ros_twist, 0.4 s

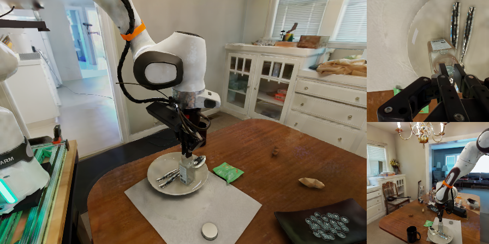R 474 -95 132, -3 2 -100, -27 96 2, 16. Camera 285 -527 485, 34 82 -46, 92 -39 -2

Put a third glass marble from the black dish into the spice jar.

twist: {linear: {x: 0.001, y: 0.000, z: -0.001}, angular: {x: 0.00, y: 0.00, z: 0.00}}
gripper: {position: 0.000}
